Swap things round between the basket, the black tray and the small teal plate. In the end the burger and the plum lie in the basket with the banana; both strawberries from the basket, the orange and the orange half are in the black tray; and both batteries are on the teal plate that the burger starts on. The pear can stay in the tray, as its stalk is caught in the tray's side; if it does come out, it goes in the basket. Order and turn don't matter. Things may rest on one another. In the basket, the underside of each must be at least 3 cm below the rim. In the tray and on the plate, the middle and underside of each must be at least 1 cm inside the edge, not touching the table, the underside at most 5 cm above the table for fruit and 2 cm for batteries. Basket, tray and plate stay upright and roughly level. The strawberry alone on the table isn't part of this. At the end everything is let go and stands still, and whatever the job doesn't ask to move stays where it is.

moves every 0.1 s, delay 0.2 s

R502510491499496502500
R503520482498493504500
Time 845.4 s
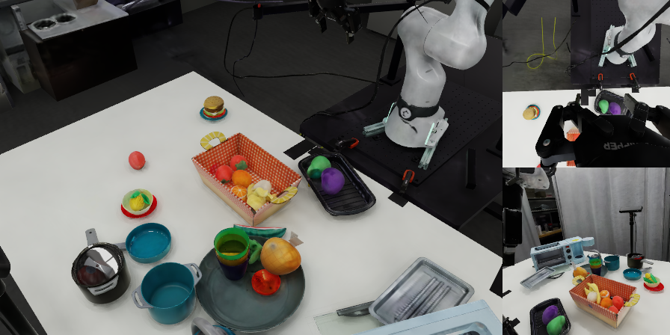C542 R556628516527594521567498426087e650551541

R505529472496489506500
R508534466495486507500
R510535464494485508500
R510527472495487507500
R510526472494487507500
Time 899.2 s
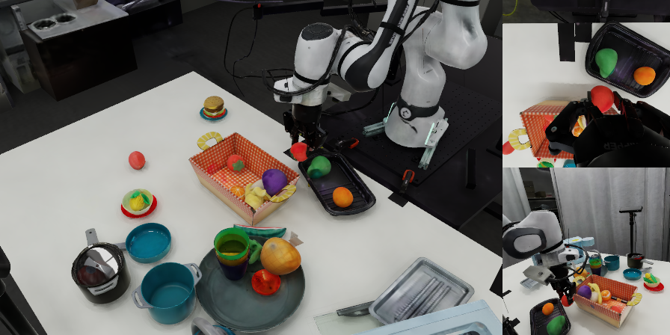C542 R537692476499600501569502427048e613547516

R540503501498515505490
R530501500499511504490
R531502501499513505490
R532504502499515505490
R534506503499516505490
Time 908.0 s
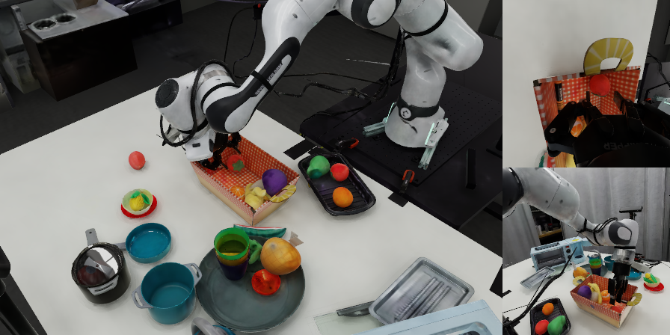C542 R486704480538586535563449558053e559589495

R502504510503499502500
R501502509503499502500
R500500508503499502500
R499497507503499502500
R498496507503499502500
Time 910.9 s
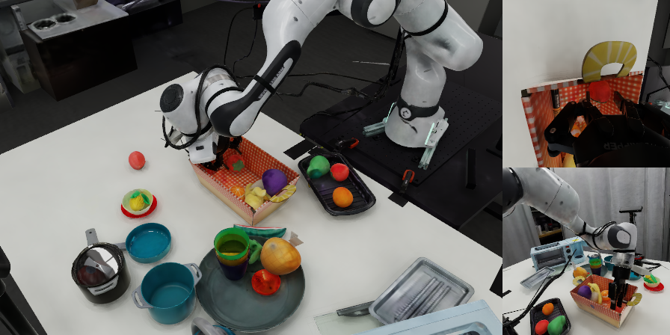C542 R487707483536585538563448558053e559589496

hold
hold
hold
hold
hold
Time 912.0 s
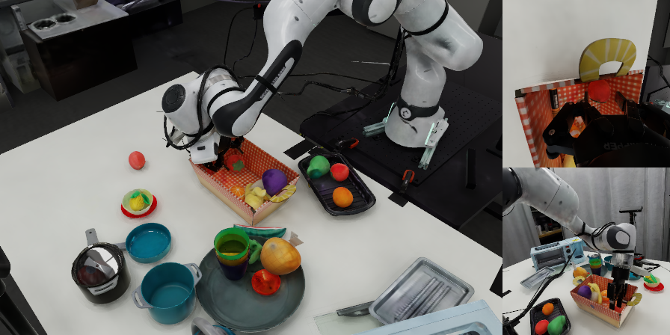C542 R488708484535586538563448558059e559588496

R501510504
R501510505
R501510506
R501511506
R500508505
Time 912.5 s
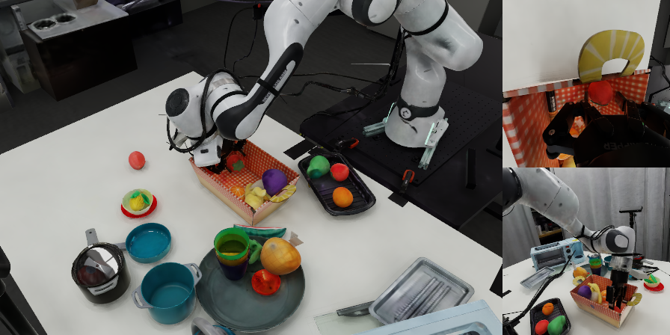C542 R489711484535585538563448558059e559588496

R499506504
R497504503
R497503502
R497503502
R497503502
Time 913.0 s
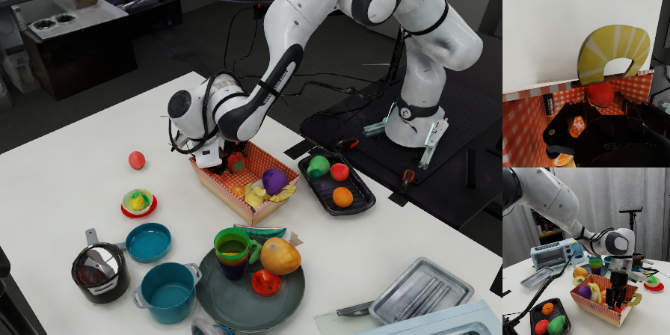C542 R490712485535586538563448558059e559588496

R497503502
R497503502
R497503502
R497503501
R498503501
R498503500
R498502499
R498502499
R498501499
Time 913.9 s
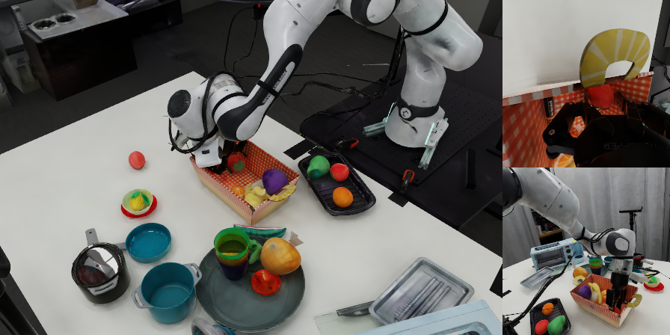C542 R490713486536585538563448558059e559588496

R497501499
R497501499
R497501499
R497501499
R497501499
R498500499
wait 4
R500500500500500500460
R500500500500500500460
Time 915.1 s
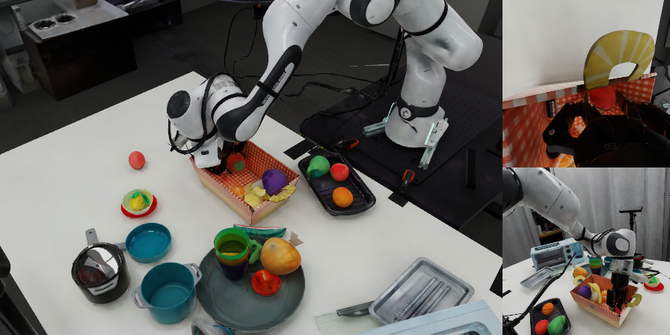C542 R489713486535586538563448558059e559589496

R500500500500500500460
R500500500500500500460
R500500500500500500460
R500500500500500500460
R500500500500500500460
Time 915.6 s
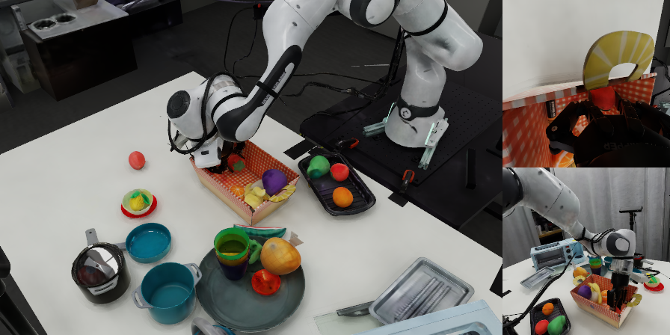C542 R489713486535586538563449558046e559589496

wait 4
R498492496
R496484493500500499490
R493473487
R493464482
R494453478
R496445476
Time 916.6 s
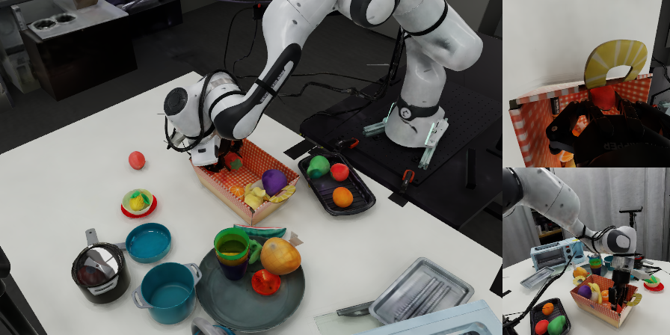C542 R487710484534586538564449558046e559589496

R499438477499500497490
R502433479499501497490
R504440484498501497490
R505448489498501498490
R507467494498500498490
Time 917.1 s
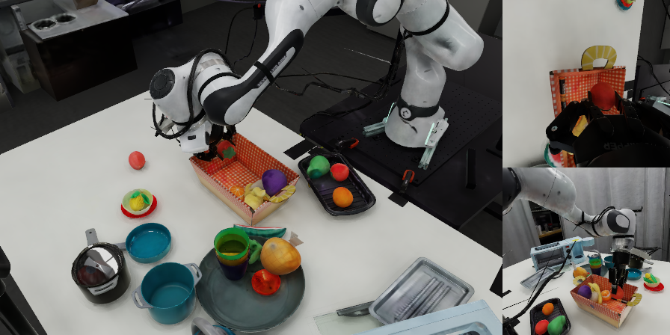C542 R482691477534585539564448557046e561587494

R509481496498500497490
R510490497498500496490
R511493497498500496490
R510494497498500496490
R509494496498500497490
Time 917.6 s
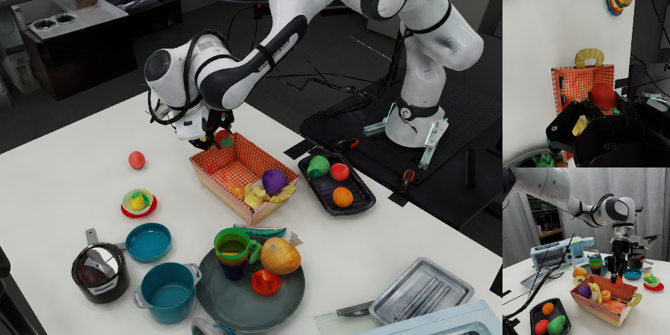C542 R481682476533586539565449557046e562584494

R509494496498500497490
R509494496498500497490
R509494496498500497490
R509494496498500497490
R508494497498500497490
R506494499
R503495500
R502496501
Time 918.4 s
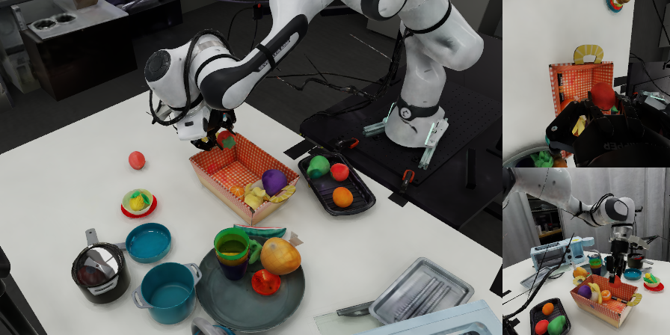C542 R483682475535585538564448557046e562584494

R502497501
R502497501
R502497501
R502497501
R502497501
R501497501
R501498501
hold
